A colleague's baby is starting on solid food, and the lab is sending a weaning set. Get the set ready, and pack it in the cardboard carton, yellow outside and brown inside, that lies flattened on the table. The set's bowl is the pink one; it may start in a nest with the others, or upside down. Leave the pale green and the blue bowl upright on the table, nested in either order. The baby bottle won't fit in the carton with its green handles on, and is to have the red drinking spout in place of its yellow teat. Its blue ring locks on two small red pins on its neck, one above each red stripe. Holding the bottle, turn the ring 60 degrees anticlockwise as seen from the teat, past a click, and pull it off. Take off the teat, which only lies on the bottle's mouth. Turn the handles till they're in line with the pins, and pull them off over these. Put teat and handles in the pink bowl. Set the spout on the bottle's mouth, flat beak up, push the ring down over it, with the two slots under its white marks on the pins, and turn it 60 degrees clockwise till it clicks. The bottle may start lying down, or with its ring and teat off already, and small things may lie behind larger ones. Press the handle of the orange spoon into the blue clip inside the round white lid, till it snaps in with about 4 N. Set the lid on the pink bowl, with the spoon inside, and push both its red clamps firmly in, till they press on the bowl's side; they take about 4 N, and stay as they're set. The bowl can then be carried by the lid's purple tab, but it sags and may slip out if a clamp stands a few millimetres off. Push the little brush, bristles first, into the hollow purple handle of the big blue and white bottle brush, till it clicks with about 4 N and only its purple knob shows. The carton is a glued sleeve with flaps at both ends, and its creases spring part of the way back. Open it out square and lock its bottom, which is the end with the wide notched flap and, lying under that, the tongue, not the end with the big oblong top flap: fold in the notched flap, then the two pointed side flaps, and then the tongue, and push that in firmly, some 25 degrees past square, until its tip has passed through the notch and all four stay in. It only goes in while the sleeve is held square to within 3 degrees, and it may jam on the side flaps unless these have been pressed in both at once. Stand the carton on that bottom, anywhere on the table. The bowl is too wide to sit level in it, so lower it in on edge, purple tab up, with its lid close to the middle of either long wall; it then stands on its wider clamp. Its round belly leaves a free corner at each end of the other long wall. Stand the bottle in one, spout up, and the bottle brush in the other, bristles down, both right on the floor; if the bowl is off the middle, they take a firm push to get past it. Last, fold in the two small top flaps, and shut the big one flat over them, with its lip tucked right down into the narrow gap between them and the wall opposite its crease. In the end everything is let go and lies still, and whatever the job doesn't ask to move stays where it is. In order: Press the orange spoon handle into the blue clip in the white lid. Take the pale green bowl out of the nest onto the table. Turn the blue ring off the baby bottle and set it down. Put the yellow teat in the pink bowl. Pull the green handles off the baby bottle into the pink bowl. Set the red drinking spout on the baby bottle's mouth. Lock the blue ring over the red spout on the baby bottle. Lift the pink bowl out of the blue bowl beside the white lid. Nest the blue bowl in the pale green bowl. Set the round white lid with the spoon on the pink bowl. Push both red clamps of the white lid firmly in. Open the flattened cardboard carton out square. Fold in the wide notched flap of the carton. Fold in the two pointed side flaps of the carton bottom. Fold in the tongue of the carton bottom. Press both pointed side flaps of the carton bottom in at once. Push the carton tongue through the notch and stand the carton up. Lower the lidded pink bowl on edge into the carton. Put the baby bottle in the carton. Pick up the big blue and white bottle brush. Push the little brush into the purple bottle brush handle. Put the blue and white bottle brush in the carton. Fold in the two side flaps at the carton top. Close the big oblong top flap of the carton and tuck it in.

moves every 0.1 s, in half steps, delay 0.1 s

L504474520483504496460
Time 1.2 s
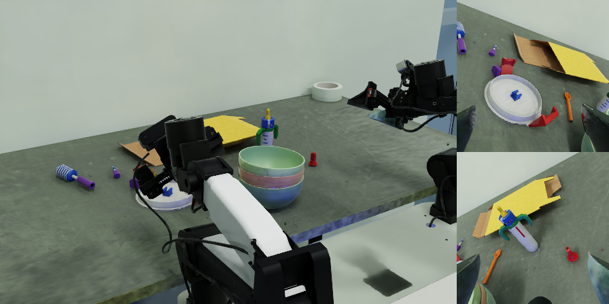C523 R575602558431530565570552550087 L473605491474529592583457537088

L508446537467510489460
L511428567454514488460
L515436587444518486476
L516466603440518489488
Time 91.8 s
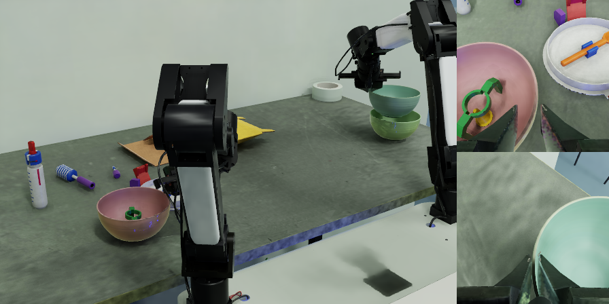C523 R604618644525570567596493472004 L468628502441563550573513567019

R502550508
R502534508
R500516508
R499506506
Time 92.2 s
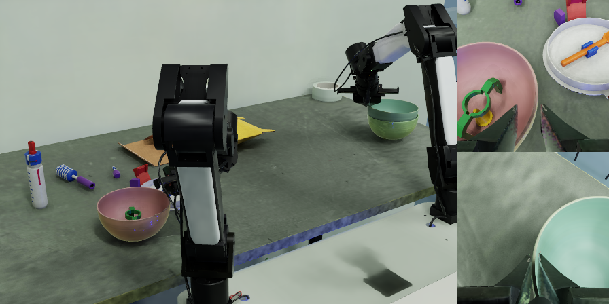C523 R604627644525570567596493471004 L468628502441563550573513567019

R501500504504500499516
R501500504502500500516
R500500502502500498512
hold
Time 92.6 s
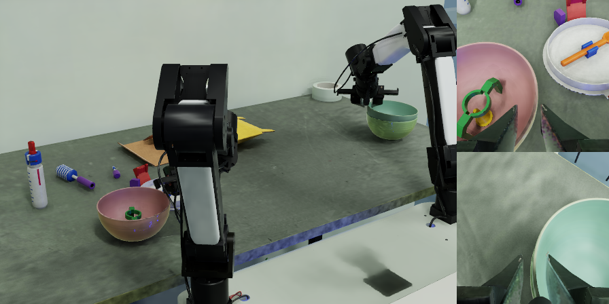C523 R604628645525569568595493471018 L468628502441563550573513567019

hold
hold
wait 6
R489476476
R477454452498498500500
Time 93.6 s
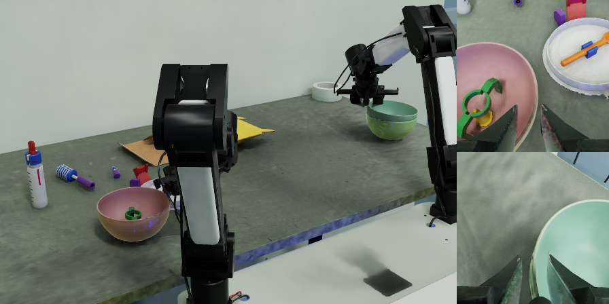C523 R604627644526569568595492471019 L468627502441563550573513568019

R440456431492482502500
R413476423484466501500
R391504415476450501500
R387512414474444502500
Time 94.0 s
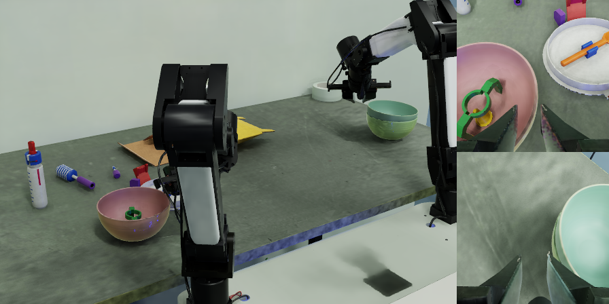C523 R591621632516573567599491486019 L468627502441563550573513568019

R387510412476440501500
R388508410478440501500
R390504408480438504500 L503472497508512498505
R389502404483436506500 L505446493514526499505
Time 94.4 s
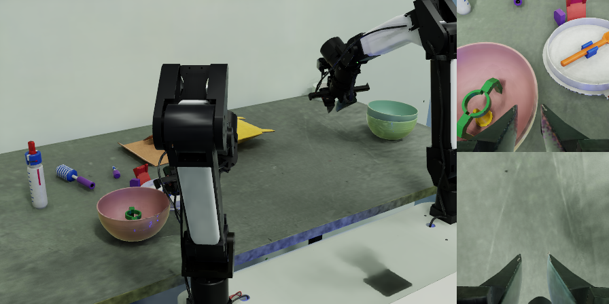C523 R570623615492582557596492525019 L468626502442563552573512567020

R389498404485434507500 L503420487519542502500
R389496404488434509500 L502410483519552504500
R391494405490434510500 L500402492517558504500
R389492406490434512500 L502402502513562503500
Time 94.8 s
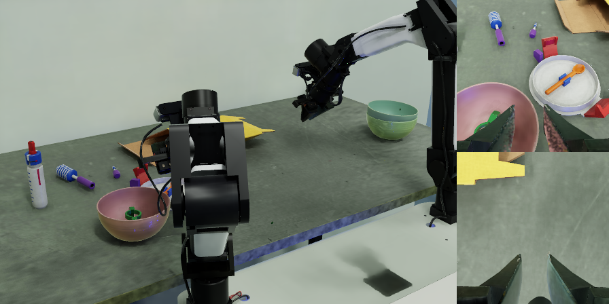C523 R549623598468585541578499562019 L466609500456552573586502550024

R388488408495434513500 L512416508507556503500
R384488411497434515500 L524430507503550503500
R383492413499438515500 L521468504500532502500
R383492413501440516500 L515494501498516500500
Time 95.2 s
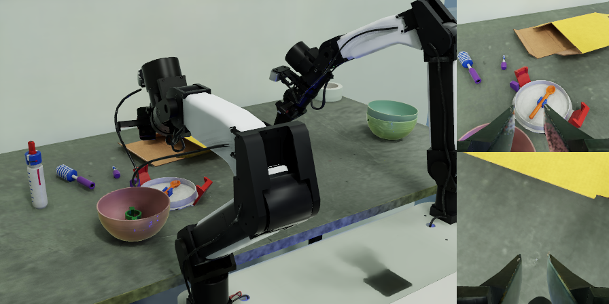C523 R528623581449583521546506589019 L466592501478546586597501524024

R384498411501442516500 L510506500498508498500
R386502410503444516500 L506504501
R392508407503446514500 L506502501
R397512404503448514500 L504502501
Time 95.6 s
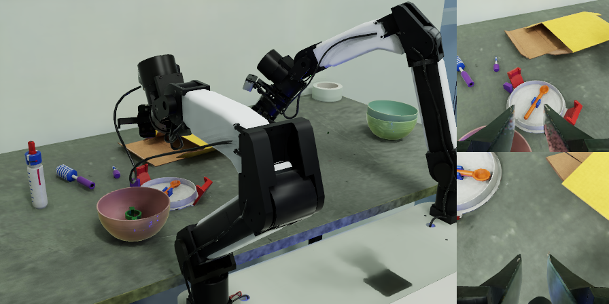C523 R506624564438579502511507599019 L467592501482547586598500520024

R404520400505452511500
R409526395504454509500
R417532391504456509500
R425538390504456507500
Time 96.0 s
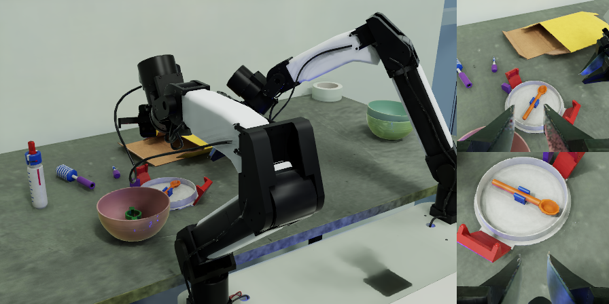C523 R488630545436576485480503598019 L467592501483547587598501519024

R437536401503462505500
R446530412501468506500
R470514449499482504500
R489502480498492502500
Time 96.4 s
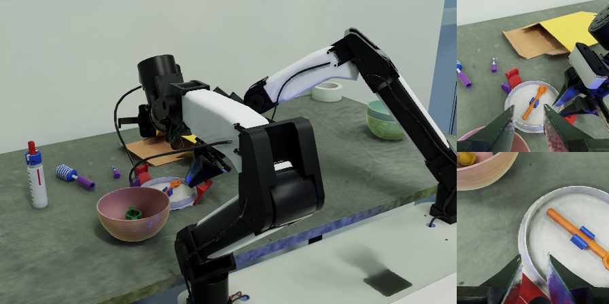C523 R476638528439575474460499592019 L467592501483547587598500519024

R499496496
R499496496
hold
hold
